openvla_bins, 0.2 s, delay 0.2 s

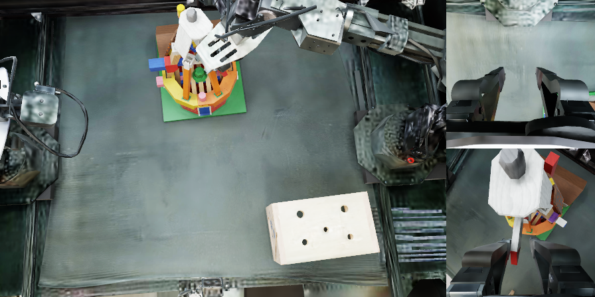R -7 -166 681, -33 11 94, 73 -60 33, 24. L -366 -31 650, 0 22 97, -6 -97 22, 38. Camera 901, 0 -23 -97

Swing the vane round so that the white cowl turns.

126 129 128 126 128 133 97 128 128 128 128 128 128 159
